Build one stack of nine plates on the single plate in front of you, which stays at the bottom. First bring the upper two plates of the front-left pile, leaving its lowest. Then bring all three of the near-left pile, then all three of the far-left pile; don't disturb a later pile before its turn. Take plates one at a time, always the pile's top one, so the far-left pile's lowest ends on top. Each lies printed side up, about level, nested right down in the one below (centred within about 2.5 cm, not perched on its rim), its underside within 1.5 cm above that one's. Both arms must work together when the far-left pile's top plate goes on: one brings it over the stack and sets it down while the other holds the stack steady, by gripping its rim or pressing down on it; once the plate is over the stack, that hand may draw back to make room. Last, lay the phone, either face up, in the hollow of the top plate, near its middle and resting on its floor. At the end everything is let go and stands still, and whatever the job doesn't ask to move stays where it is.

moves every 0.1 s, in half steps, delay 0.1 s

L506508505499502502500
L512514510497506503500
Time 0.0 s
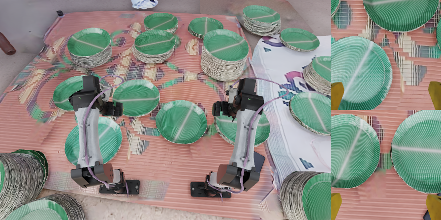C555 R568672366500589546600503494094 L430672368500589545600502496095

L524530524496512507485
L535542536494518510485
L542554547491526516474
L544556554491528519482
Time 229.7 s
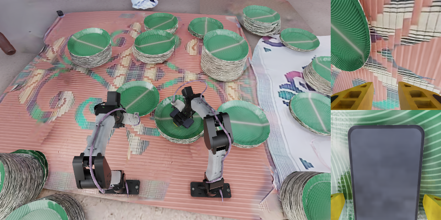C555 R522729393479596516567503574087 L439704375501591540494540409027

R534366461507500504500
R550358440507500504500
R557364422507498504500
R556386414505496504500
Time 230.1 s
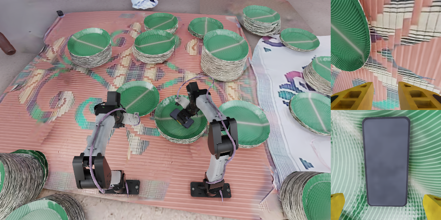C555 R529713387479596518569501573087 L439704375501591540494540409027

R550406411502494504500
R537430421500494506500
R528448429499494504500
R513464448499494504500
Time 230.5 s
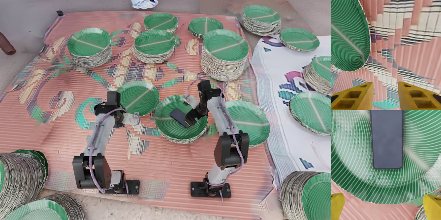C555 R537702377480596519569500572087 L439704375501591540494540409027

R503472466500494506500
R497478479502494507500
R496478486503494505500
R498478487505496507500
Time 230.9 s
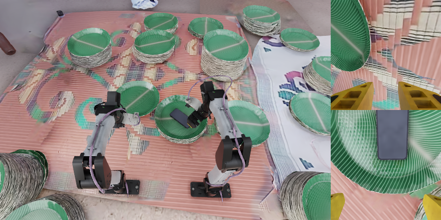C555 R538701374480596517568502573087 L439704375501591540494540409027

R496478489505496507500
R497478492506498505500
R495484493505498504500
R497492497
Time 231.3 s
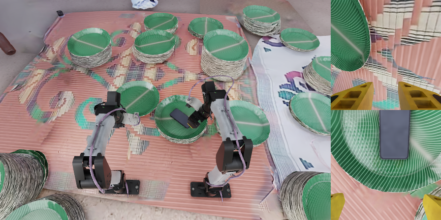C555 R538698373477596518567502574087 L439704375501591540494540409027

hold
hold
hold
hold
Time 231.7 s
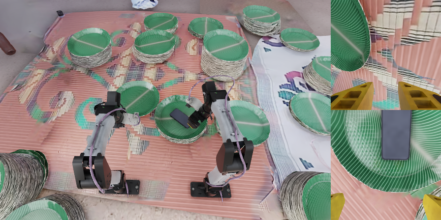C555 R538698373476595518567502574087 L439704375501591540494540409027

hold
hold
hold
hold
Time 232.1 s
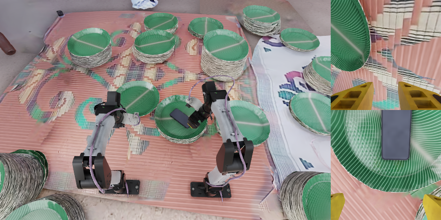C555 R538698373476595518567502574087 L439704375501591540494540409027

hold
hold
hold
hold
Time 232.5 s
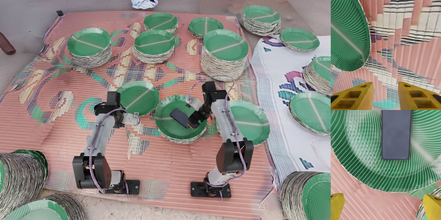C555 R538698373476595518567502574087 L439704375501591540494540409027

hold
hold
hold
hold
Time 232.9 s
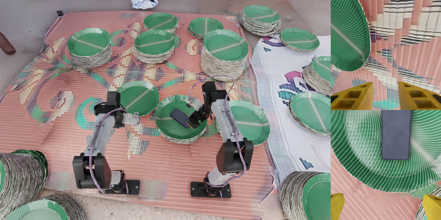C555 R538698373476595518567502574087 L439704375501591540494540409027

done
